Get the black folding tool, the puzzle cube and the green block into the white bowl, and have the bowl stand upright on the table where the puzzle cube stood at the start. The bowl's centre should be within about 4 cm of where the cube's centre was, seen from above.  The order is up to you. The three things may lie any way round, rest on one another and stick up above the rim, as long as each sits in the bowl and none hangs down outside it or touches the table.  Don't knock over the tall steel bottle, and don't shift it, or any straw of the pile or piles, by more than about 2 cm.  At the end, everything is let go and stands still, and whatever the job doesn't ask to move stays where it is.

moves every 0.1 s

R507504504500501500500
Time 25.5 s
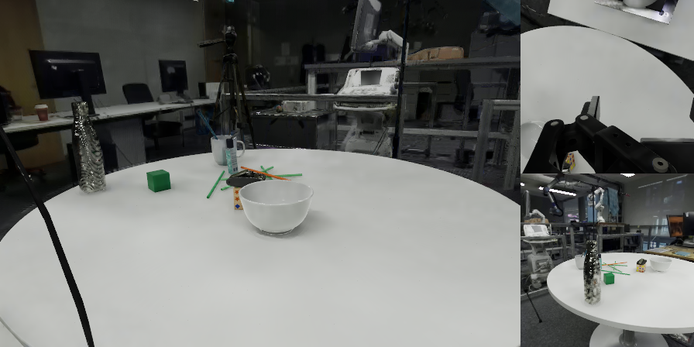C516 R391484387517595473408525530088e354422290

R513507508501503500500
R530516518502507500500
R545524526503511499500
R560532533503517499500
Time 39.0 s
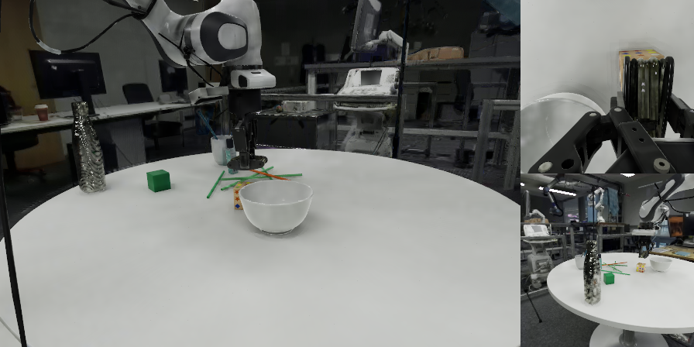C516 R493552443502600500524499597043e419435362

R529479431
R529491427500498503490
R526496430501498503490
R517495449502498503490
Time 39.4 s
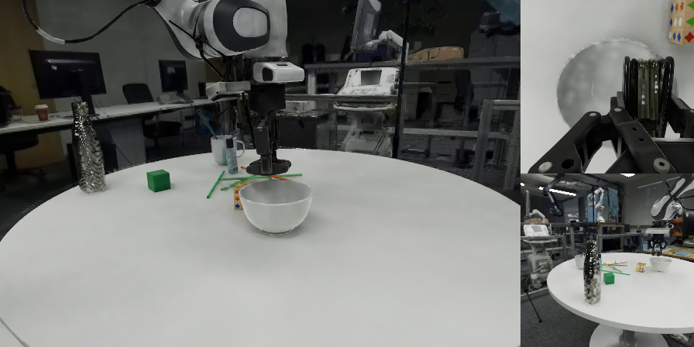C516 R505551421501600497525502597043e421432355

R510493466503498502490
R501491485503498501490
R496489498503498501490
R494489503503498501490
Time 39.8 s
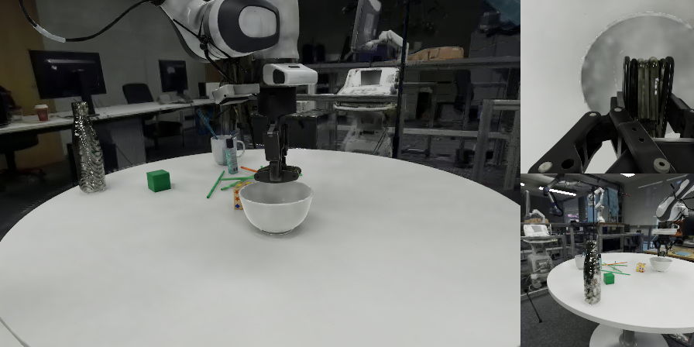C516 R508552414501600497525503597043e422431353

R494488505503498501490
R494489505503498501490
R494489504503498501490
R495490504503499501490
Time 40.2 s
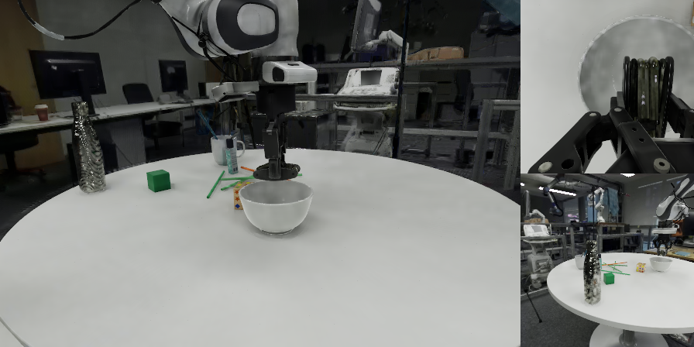C516 R507550414501600499524501597043e421430352

R496493502
R497496501
R498500500
hold
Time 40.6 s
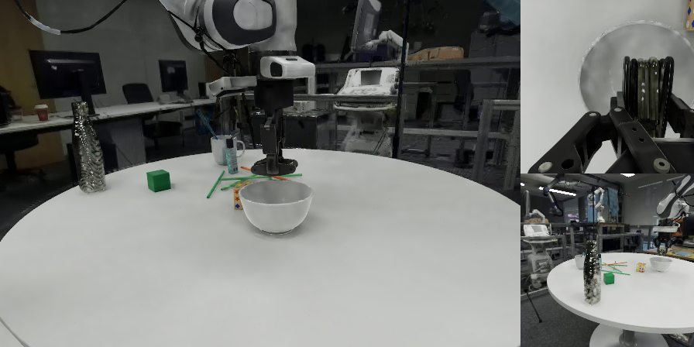C516 R506548415500600500523500597043e420429352

hold
hold
hold
hold
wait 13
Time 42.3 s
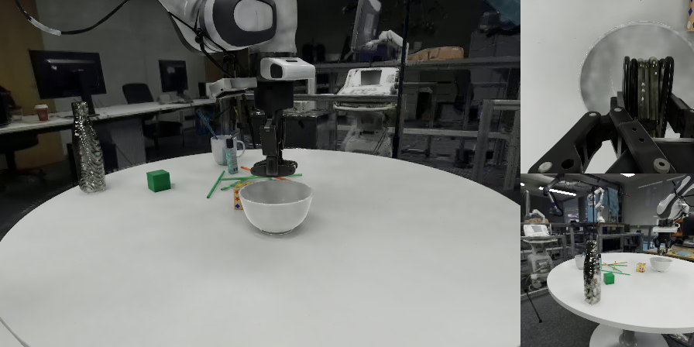C516 R506549415500600500523500597043e420429352

hold
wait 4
R500509500
R501519501
R502540502
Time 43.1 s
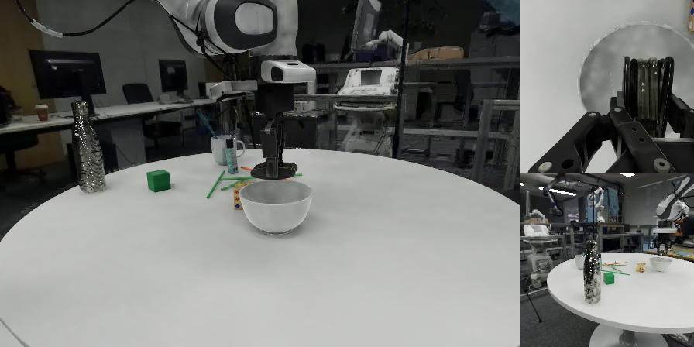C516 R506551415499600500523500597043e421431352

R504558503
R504561504
R504557503
R504541504
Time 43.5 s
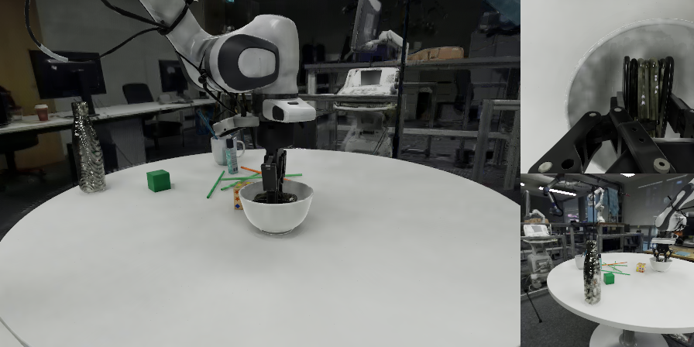C516 R506568414498600499524501597043e427437356

R504527504
R504512504501499498514
R504503504501499498514
R503499504501499498514
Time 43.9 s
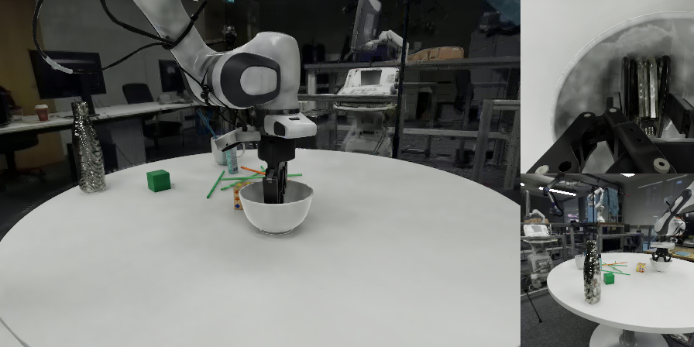C516 R507573415499600499524501597053e429440358

R502499503500499498506
hold
hold
R499502500
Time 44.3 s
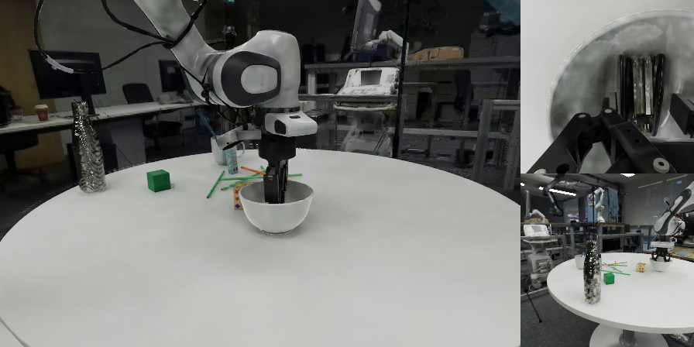C516 R507573416499600500523500597056e429440358

R500502499
R500502498
R500502497
R500501496
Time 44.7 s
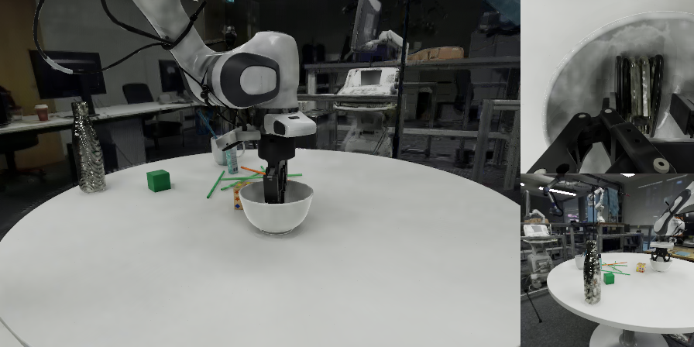C516 R507573416500600500523500597056e429440358

R500492497
R500482498
R499460498
R499439498
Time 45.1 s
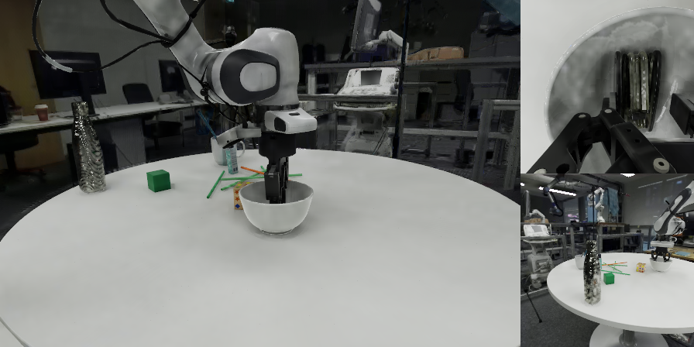C516 R508570416501600500523499597056e428439358

R492428503499499499532
R485425508498499497532
R469441527497498493528
R454460542496498490518
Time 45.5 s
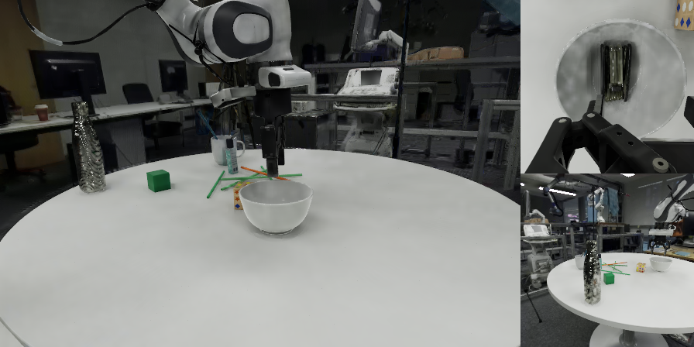C516 R506551422506600501521498598084e420431356

R442481555495498488508
R439493562495498485500
R449508556496498486500
R460518548497499487500
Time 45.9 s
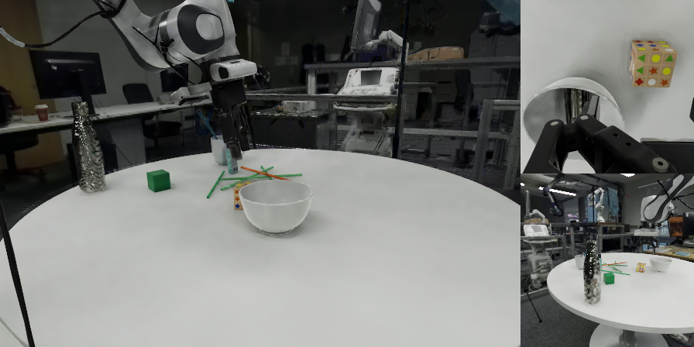C516 R487549442520598497516500599088e411429361

R481524528498500491500
R499529514499501493500
R509521503499502496500
R511512499499502497500
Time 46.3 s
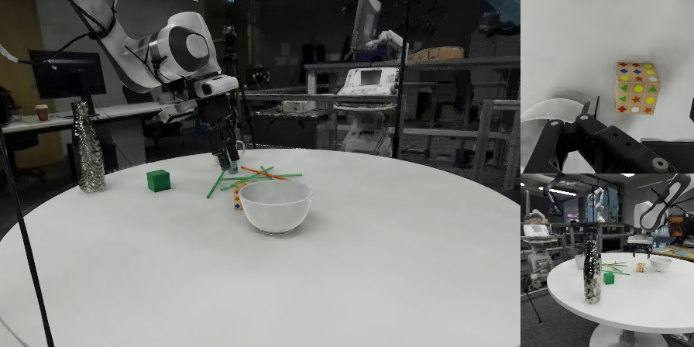C516 R483557447526597496515500599088e409432367

R509503500
R506497502
R505496504
R504497503
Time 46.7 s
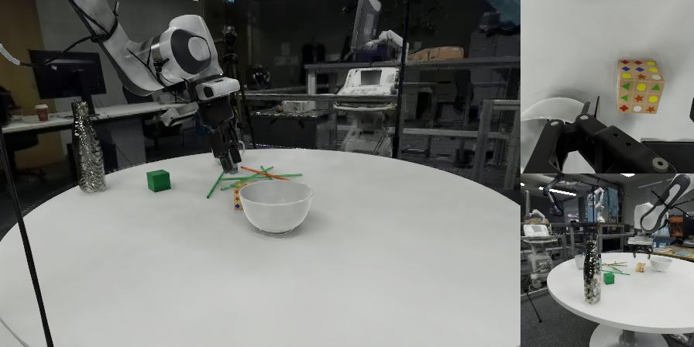C516 R484557447527596496515500599088e410433367

R504498502
R502499501
hold
hold
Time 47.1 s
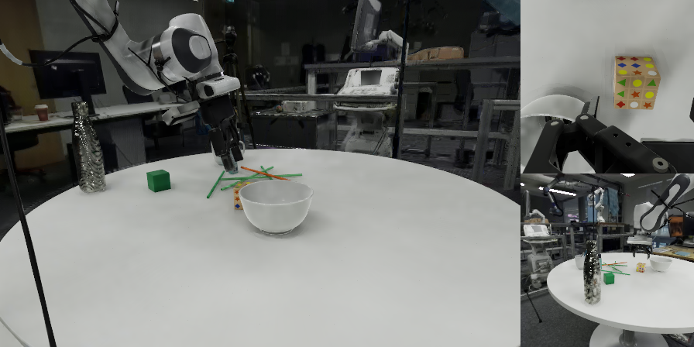C516 R485557448528596496516500599088e410433367

hold
hold
hold
hold
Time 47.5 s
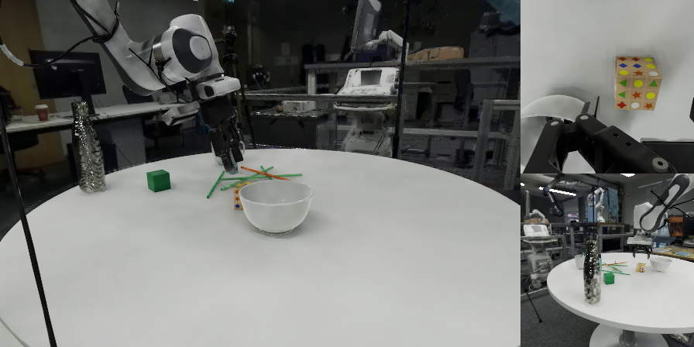C516 R485557448528596495516500599088e410433368

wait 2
R504509499
R508518499500501500500
R514534499
R519547500
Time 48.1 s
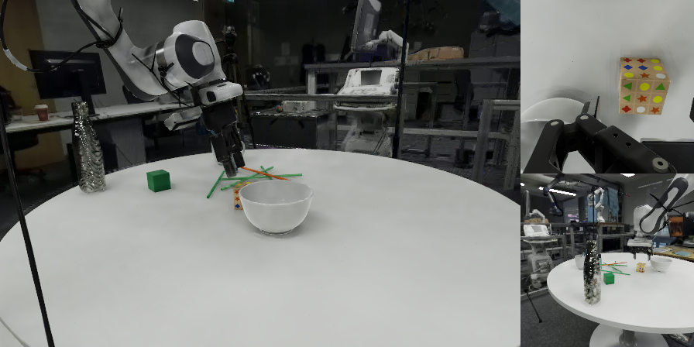C516 R486562446527596493517502598088e411436369

R518547502
R516541503
R512526505503500500460
R509512506503500500460
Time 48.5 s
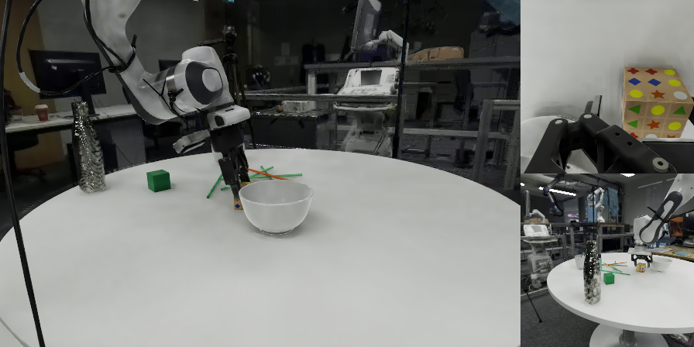C516 R490574445527596492518503598078e415442374

R506502505503500500460
R504498505503500500460
R502498503503500500460
R501500502503500500460
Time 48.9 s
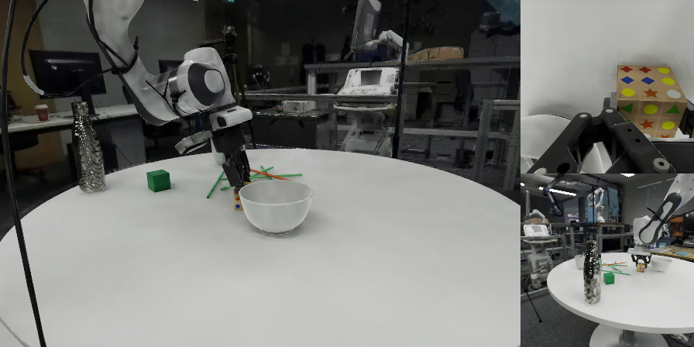C516 R491574446527596493518503598055e416443375

R501500502503500500460
R500500502503500500460
R500501501
hold
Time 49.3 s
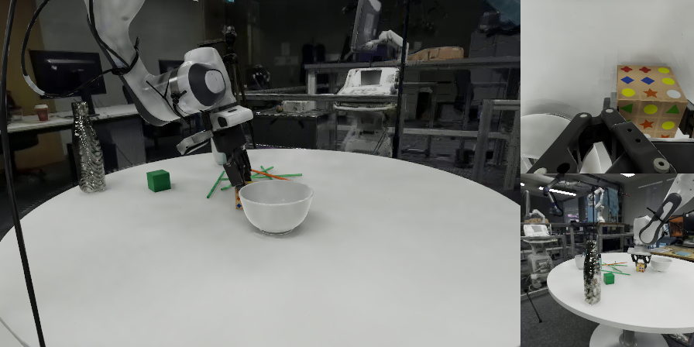C516 R492574447528596494518501598055e416443374

R498501499
R497500499
R494492499
R492484500
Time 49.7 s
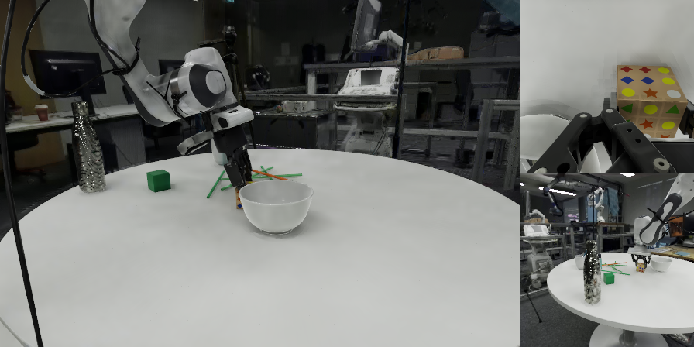C516 R492574447528596495518500598055e416443374

R486463500
R482443500
R478425497499502501490
R474415493498503501490
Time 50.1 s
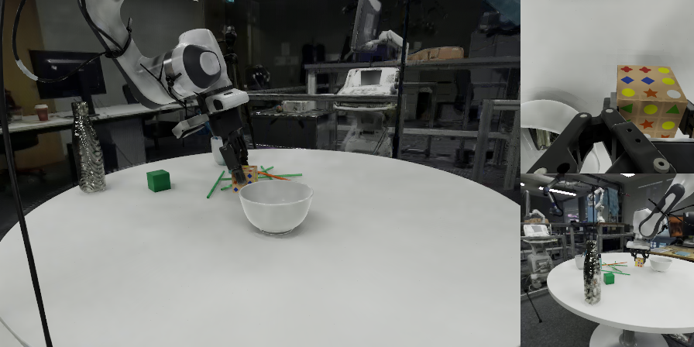C516 R489561450528596497517498598055e413437370

R482427478498503502490
R490443464498503502490
R506469443498503502490
R520487427498503502490
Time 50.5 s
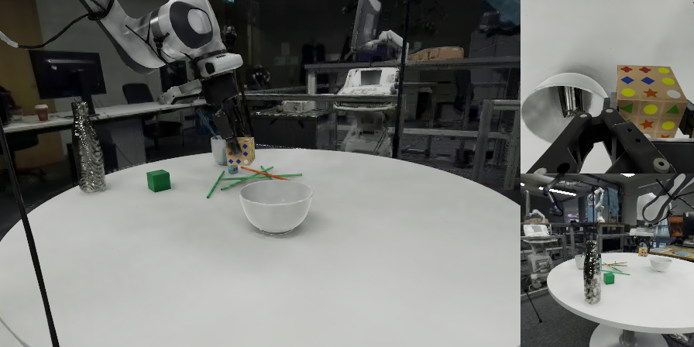C516 R489545442529596495521499598055e408428361

R528498421498502503490
R530501424
R522499442
R513497458501499501490
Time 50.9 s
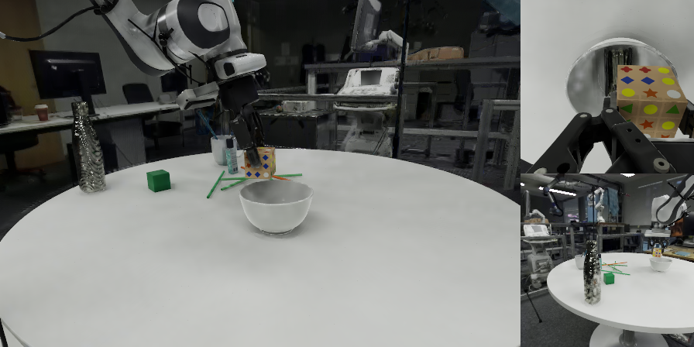C516 R500547420528596493524501597055e409425354

R503494478
R497493491
R495492497
R496492499
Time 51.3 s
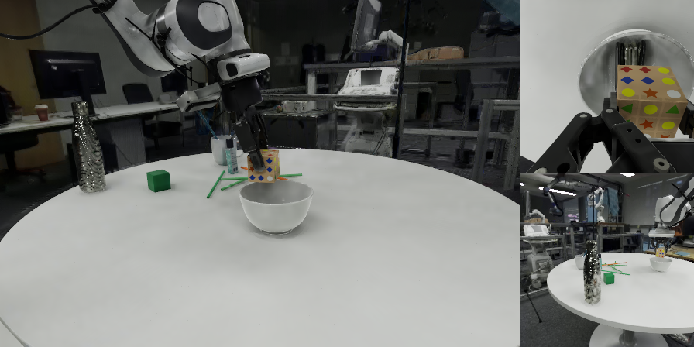C516 R501547417528596493524500597055e409424353

R496492499
R497493499
R498495498
R499498498
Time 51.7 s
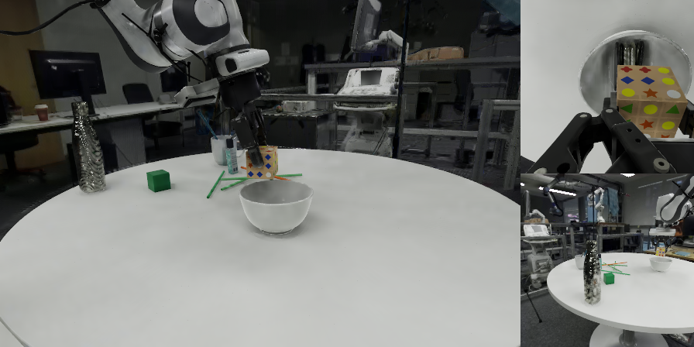C516 R500545417527596494522499597055e408423352

hold
hold
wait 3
R500507501
R499514502
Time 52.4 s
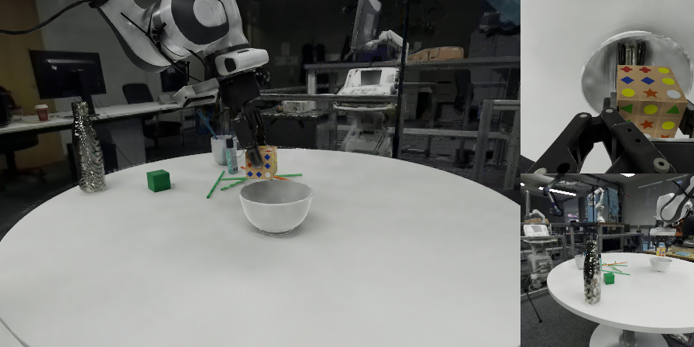C516 R500545416527596494522500597055e408423352

R498527502
R499538504
R502540505
R504537505
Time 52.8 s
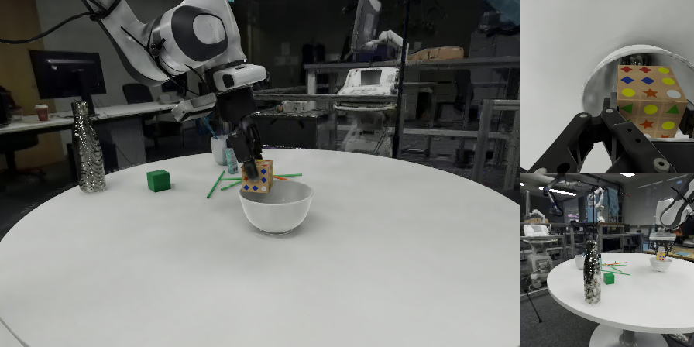C516 R498553416526596494521501598055e410425354

R506529505
R506522505
R505515505500502498514
R504510505500502498514
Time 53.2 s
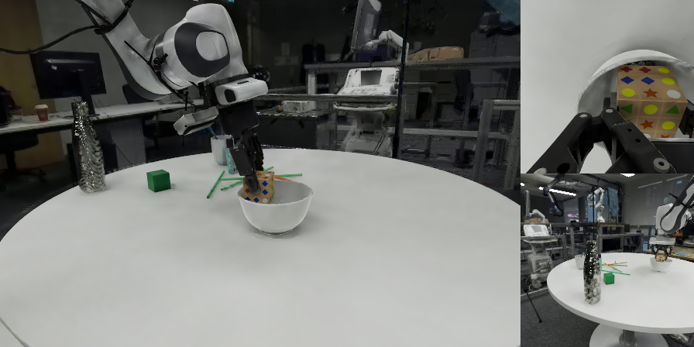C516 R498558416526596494522500598058e412427356

R504508505500502498514
R505506505500501498507
R506506504
R506506504
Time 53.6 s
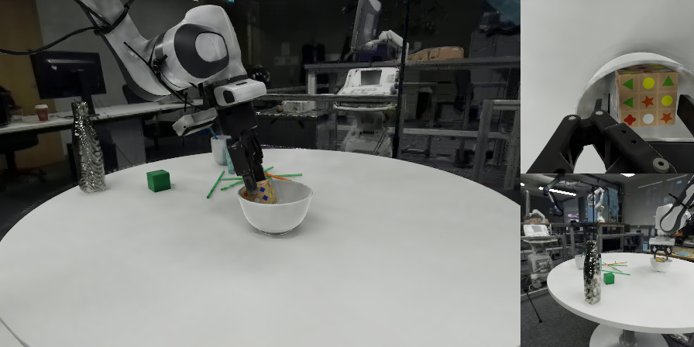C516 R498559416526596494522500597069e412427357

R506506504
R506505504
R504503503
R503501501
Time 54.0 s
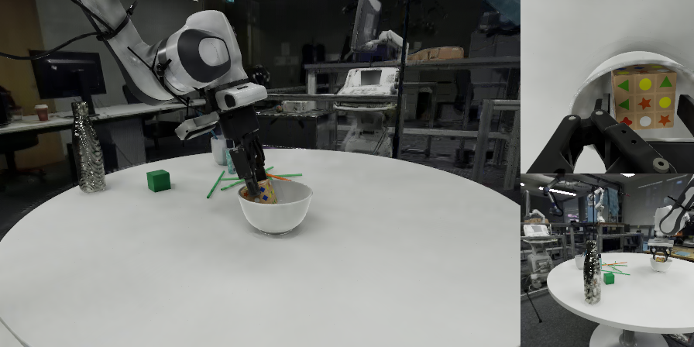C516 R499560417527596493523500597069e413428358

hold
R500489499
R500480499
R497462500500501501519
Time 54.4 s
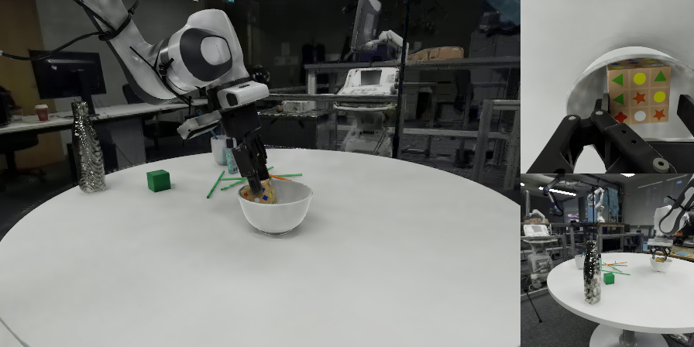C516 R501559418528596494523499597071e412428358

R492447500500503502519
R473445512500506504515
R455449526502508506506
R434467543503511507500
